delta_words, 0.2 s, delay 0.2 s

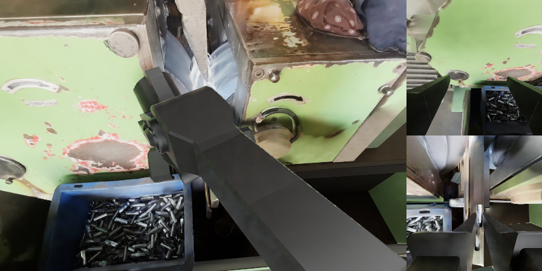R 13 386 231, 20 89 41, 96 -26 7, 7. L -363 229 146, -5 63 78, 100 -1 7, 86. Camera 640, 0 80 61, 100 0 0

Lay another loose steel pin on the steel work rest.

R right 2 down 8 near 1 tipaway 0 close 7 L right 0 tipaway 0
